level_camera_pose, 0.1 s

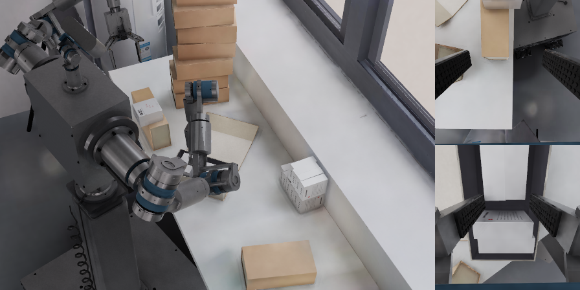R -59 1759 1545, 9 99 -4, -34 -1 -94, 63. L -337 1598 1911, 15 94 -31, -91 1 -40, 92. Camera 1840, 0 73 69, 100 0 0
R485940636509599496466499406063 L416899728515594469409501460092

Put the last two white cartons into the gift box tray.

R485927636509600497467500406068 L416900726514594468408500460093
